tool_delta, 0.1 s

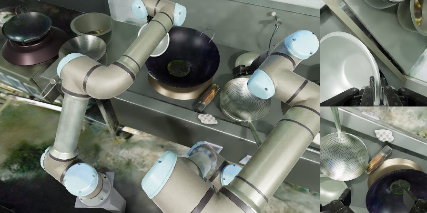R 373 578 555, -2 88 47, -100 -2 0, 88. L -48 619 991, -17 89 42, -36 -45 82, 11. Camera 988, 2 83 56, 100 -2 0

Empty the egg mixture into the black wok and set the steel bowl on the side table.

L575514505515507483489
